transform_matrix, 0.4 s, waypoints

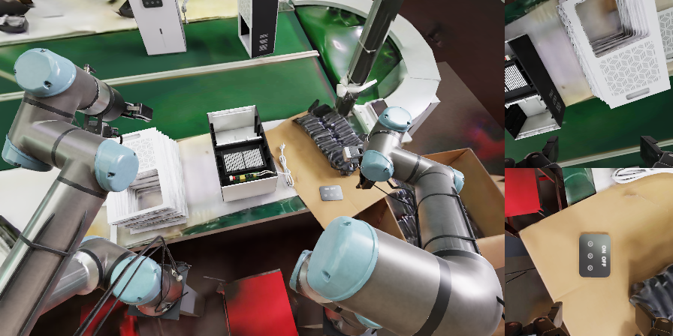R 407 -326 137, 0 0 -100, 99 15 0, 80. L 376 360 412, 47 -1 -89, 2 100 0, 88. Camera -91 6 1000, 50 3 -87, 9 -100 1
right matrix: -0.155 0.988 -0.001 0.407 0.988 0.155 -0.003 -0.326 -0.003 -0.001 -1.000 0.137; gripper: 0.080
left matrix: -0.885 0.018 0.465 0.376 0.015 1.000 -0.009 0.360 -0.466 -0.001 -0.885 0.412; gripper: 0.088

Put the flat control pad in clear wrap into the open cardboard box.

right matrix: -0.155 0.988 -0.001 0.398 0.988 0.155 -0.003 -0.270 -0.003 -0.001 -1.000 0.012
left matrix: -0.885 0.018 0.466 0.376 0.015 1.000 -0.009 0.360 -0.466 -0.001 -0.885 0.412
